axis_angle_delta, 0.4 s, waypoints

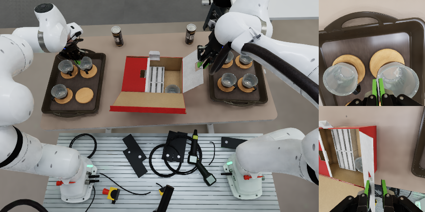R 382 -211 221, -8 35 -93, -8 -93 -35, 25. L 526 404 95, 0 1 -100, -4 -100 -1, 6. Camera -151 -9 959, 42 0 -91, -4 -100 -1

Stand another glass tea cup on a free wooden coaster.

right position: 0.0 0.0 0.0; gripper: 2.4
left position: 0.2 0.4 -0.8; rotation: -0.95 -0.24 -0.21 0.3; gripper: 0.0
